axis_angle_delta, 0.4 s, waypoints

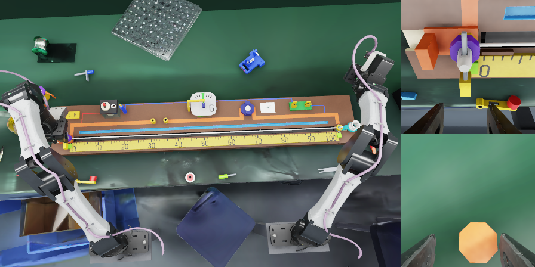R 578 -605 81, 64 -32 -70, -46 -89 -2, 52. L 357 507 102, -28 0 -96, -2 -100 1, 33. Camera 81 24 1084, 27 -1 -96, -5 -100 0

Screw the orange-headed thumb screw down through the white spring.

right position: 0.1 -1.0 -1.8; rotation: -0.23 0.60 -0.77 2.0; gripper: 5.3
left rotation: 0.46 -0.73 0.51 0.1; gripper: 3.3
